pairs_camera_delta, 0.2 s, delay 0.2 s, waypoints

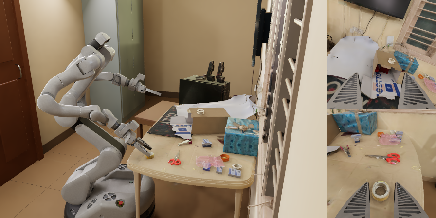R -90 257 1783, 76 63 16, -8 33 -94, 67. L -28 -110 2191, 94 34 0, -1 4 -100, 119. Camera 894, 0 -94 -34

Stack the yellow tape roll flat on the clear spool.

R: position x=+3 y=+15 z=+8 rotation rx=+0.2 ry=-0.6 rz=-0.5 grip=-1
